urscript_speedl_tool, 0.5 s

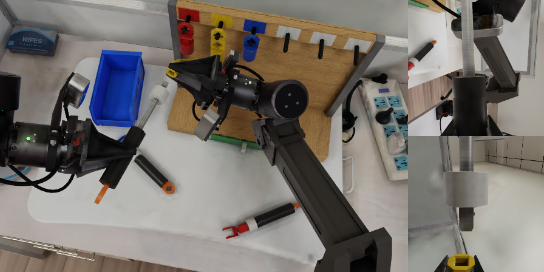R -48 500 345, -95 -28 15, 29 -96 3, 19. L -112 475 184, 91 40 7, 41 -91 -4, 24. Camera 817, 0 91 41, 100 0 0

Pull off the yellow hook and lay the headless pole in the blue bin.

speedl(in_tool([-0.001, -0.003, 0.003, 0.00, 0.00, 0.00]), a=5) # right
rq_move(255) # right
speedl(in_tool([0.000, 0.000, 0.000, 0.00, 0.00, 0.00]), a=5) # left
rq_move(255) # left
